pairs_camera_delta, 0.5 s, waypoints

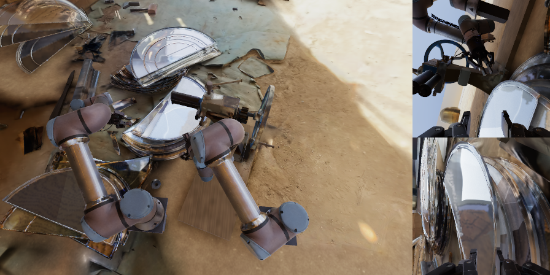R -135 1 1395, -38 -40 84, 22 84 50, 27. L -484 -103 1384, 99 13 10, -16 68 72, 43. Camera 1357, 2 -50 -87

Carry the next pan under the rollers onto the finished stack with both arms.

R: position x=-4 y=+16 z=+43 rotation rx=+6.4 ry=-1.9 rz=+3.1 grip=-1 | L: position x=+71 y=-44 z=+60 rotation rx=-1.9 ry=+6.2 rz=+5.9 grip=+1
